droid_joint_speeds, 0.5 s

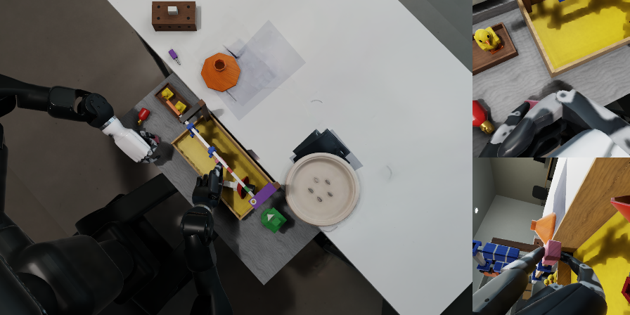R joints -38 -16 51 -6 117 -17 -72, 454 38 38, 76 64 -7, 11 -23 -97, 15, tips -9 89 177, -15 127 187, -23 87 125, -40 84 125, -57 84 116. L joints -36 62 -63 -6 104 -21 35, 326 201 -8, 43 -18 -88, -34 -94 2, 55, tips 21 85 171, 22 160 175, 26 104 118, 46 107 114, 62 108 107. Camera 437 -63 1102, 6 8 -100, 80 -61 0

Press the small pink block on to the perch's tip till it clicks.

[0.00, 0.00, 0.00, 0.00, 0.00, 0.00, 0.00, 1.00, 0.000, 0.000, 0.000, 0.000, 0.000, 0.000, 0.000, 0.000, 0.000, 0.000, 0.000, 0.000, 0.000, 0.000, 0.000, -0.26, 0.02, -0.34, 0.24, -0.09, -0.07, 0.30, 0.54, 0.000, 0.004, 0.000, 0.000, -0.006, 0.000, 0.000, 0.000, 0.000, 0.000, 0.000, 0.000, 0.000, 0.000, 0.000]
